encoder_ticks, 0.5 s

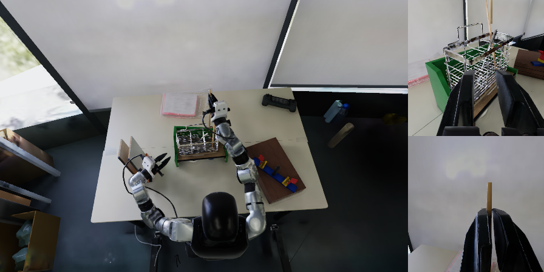R joints -103 -17 18 43 50 28 -19, 482 14 463, 93 28 24, 30 -95 -6, 4. L joints -25 44 37 -7 -28 47 -72, 317 215 248, 68 -73 -1, -73 -68 2, 21. Camera -99 42 1175, 49 0 -87, -3 -100 -2
875,1857,2257,2536,2614,2368,1835,4,1759,2554,2472,1971,1724,2584,1232,21

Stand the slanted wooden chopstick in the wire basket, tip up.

1085,1867,2285,2321,2596,2317,1768,0,1759,2554,2472,1971,1724,2584,1232,22
